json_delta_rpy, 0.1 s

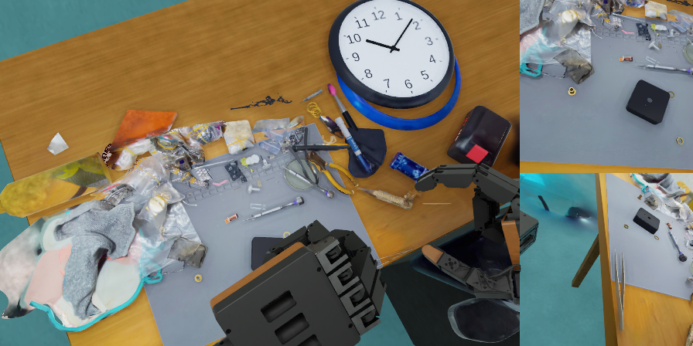R 531 -176 152, 11 85 -52, -97 21 13, 83, tips -95 -66 155, -126 -152 153, -102 -172 151, -37 -91 43, -19 -109 35. L 462 15 160, 30 -8 -95, 84 -46 30, 79, tips -95 69 154, -123 149 153, -100 170 151, -37 90 43, -18 109 35. Camera 444 150 760, 29 -12 -95, -10 -99 10

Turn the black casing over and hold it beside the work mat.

{"left": {"position": {"x": 5.2, "y": -1.4, "z": -1.9}, "rotation": {"roll": 1.6, "pitch": -2.3, "yaw": -1.8}, "grip": 0.52}}
